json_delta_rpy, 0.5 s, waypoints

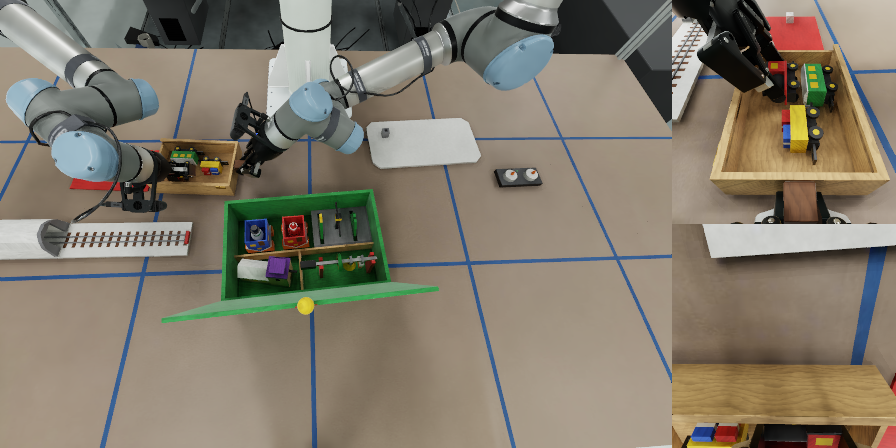R 334 -350 38, -51 4 -86, -7 -100 0, 62. L 321 -185 37, -5 -64 -76, -100 7 0, 27. Camera 804 7 707, -41 7 -91, 6 100 5

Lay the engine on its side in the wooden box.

{"right": {"position": {"x": -1.2, "y": 0.8, "z": -2.8}, "rotation": {"roll": 0.0, "pitch": -0.1, "yaw": 0.1}, "grip": 0.31}, "left": {"position": {"x": -0.1, "y": 0.0, "z": -0.1}, "rotation": {"roll": 0.1, "pitch": 0.0, "yaw": 0.1}, "grip": 0.00}}
